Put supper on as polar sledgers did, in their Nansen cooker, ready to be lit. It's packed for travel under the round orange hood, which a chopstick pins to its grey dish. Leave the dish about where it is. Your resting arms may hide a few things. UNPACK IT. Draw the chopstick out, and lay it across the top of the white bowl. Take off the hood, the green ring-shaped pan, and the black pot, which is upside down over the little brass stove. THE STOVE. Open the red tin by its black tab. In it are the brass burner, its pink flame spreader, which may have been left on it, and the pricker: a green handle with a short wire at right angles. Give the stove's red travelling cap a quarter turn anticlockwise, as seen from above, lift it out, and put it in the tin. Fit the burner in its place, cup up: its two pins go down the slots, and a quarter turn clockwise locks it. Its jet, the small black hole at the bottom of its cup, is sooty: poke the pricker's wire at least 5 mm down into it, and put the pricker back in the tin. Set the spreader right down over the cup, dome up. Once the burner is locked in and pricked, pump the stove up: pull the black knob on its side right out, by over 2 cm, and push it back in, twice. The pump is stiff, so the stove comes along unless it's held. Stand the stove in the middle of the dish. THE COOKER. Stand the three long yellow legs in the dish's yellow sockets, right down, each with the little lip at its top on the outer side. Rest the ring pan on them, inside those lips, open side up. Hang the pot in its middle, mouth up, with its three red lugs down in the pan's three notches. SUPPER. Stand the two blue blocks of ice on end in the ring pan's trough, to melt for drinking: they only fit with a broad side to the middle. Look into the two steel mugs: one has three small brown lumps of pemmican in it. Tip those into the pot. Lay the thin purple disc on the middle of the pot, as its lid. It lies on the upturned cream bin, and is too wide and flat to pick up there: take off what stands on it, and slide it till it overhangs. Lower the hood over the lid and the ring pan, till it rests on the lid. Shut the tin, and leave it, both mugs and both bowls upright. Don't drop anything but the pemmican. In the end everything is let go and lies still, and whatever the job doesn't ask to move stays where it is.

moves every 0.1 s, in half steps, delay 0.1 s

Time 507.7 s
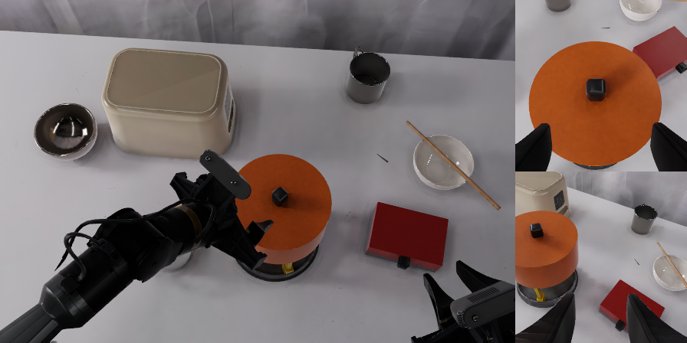C564 R556662295471552580593495536036 L496679323553570547568498427069

L490506495
L492508497
L494506498
L494506498
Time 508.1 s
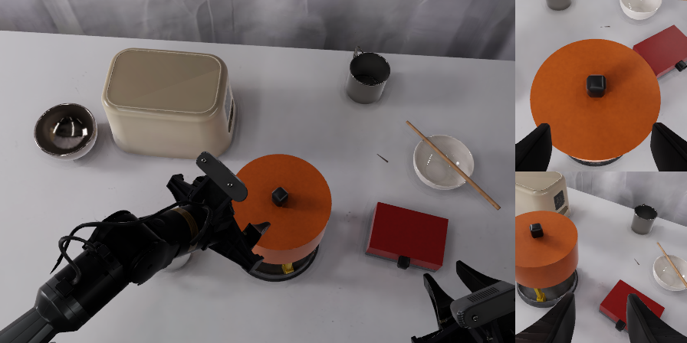C564 R556662295471552580593495536036 L495679322553571547568498427069

L494506498
L494506498
L494504498
L494504498
L494506498
L494506498
L494504498
L494504498
L494504498
L494504498
L494504498
L496504498
L496504500
hold
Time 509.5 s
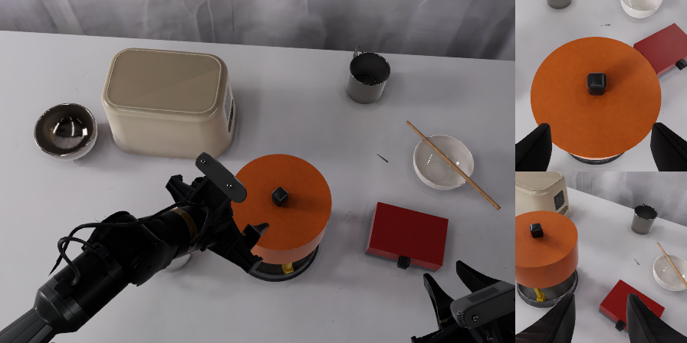C564 R556662295471552580593495536036 L495679322552571547568498427069

hold
hold
hold
hold
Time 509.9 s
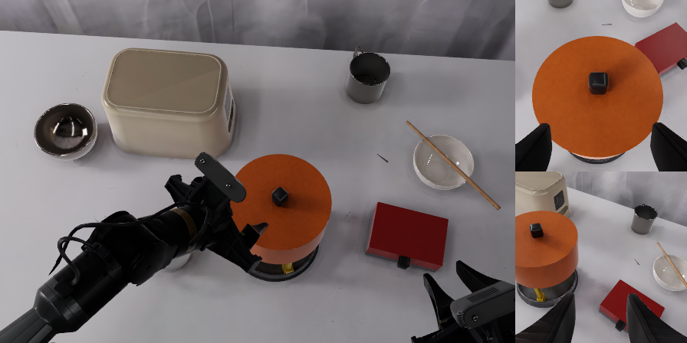C564 R556662295471552580593495536036 L494679322552571547569498427069

hold
hold
hold
hold
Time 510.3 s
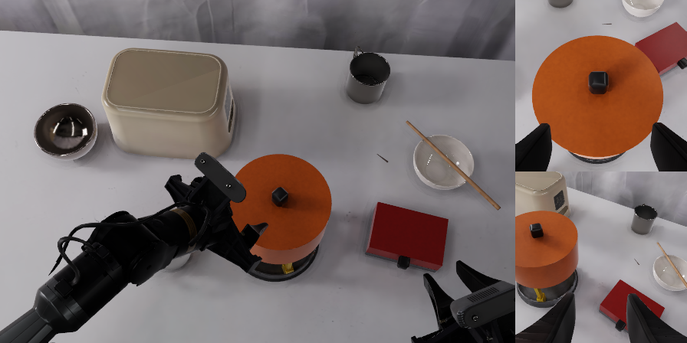C564 R556662295471552580593495536036 L494679322552571547569498427069

done
